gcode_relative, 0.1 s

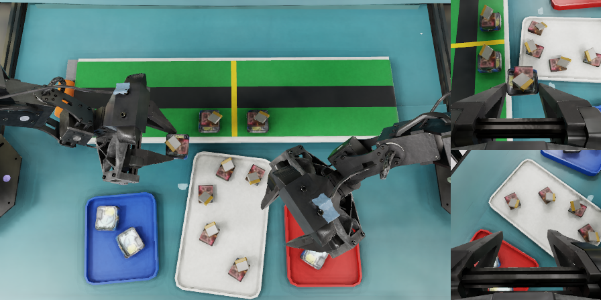R -78 -79 111, -34 55 -76, 85 53 0, 56. L 52 97 88, -3 -71 -70, -100 5 -1, 42. Camera -133 0 685, 28 0 -96, 0 -100 0

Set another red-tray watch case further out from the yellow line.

T1 G91 G1 X-4.6 Y-12.2 Z-2.7 A0.9 B0.8 C3.5 S57.5
T2 G91 G1 X13.2 Y2.6 Z-0.7 A-2.4 B-0.8 C1.0 S0.0
